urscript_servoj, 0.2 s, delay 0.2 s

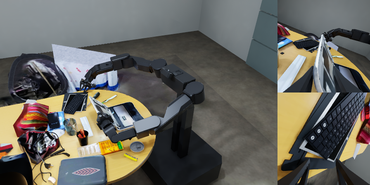R joints -66 69 70 -57 28 33 -32, 637 -592 42, 68 16 -72, 70 16 70, 47. L joints 73 -4 -71 20 115 -76 -44, 699 -58 171, -9 -100 0, -93 9 35, 35. Torso joints 140. Base. Camera 1186 1215 1272, -43 -70 -56, -85 52 0
servoj([-1.1435, 1.2020, 1.2289, -0.9871, 0.4845, 0.5760, -0.5575]) # right
rq_move(135) # right
servoj([1.2699, -0.0615, -1.2403, 0.3491, 2.0033, -1.3211, -0.7737]) # left
rq_move(166) # left
set_torso([0.140])
set_base([0.000, 0.000, 0.0000])

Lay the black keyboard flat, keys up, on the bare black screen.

servoj([-1.1725, 1.3241, 1.2146, -1.1355, 0.4624, 0.6824, -0.5639]) # right
rq_move(102) # right
rq_move(164) # left
